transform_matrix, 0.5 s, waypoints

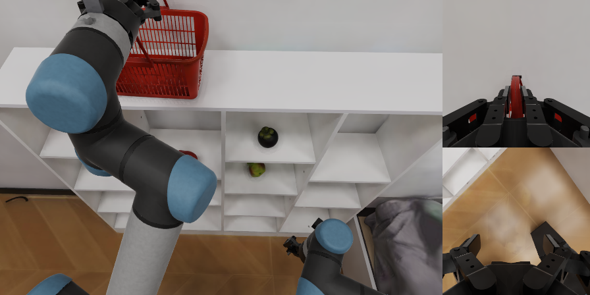R 331 -248 54, -2 1 -100, -67 -74 0, 85. L 643 161 703, 99 -2 -13, -2 -100 0, 14. Camera 155 -7 971, 54 1 -84, 2 -100 0
right matrix: 0.744 -0.668 -0.016 0.331 -0.668 -0.744 0.015 -0.248 -0.022 0.000 -1.000 0.054; gripper: 0.085
left matrix: 0.127 -0.023 0.992 0.643 0.000 -1.000 -0.024 0.161 0.992 0.003 -0.127 0.703; gripper: 0.014

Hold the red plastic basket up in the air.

right matrix: 0.744 -0.668 -0.017 0.331 -0.668 -0.744 0.015 -0.248 -0.022 0.000 -1.000 0.054
left matrix: 0.105 -0.053 0.993 0.626 0.000 -0.999 -0.053 0.164 0.994 0.006 -0.105 0.721; gripper: 0.000
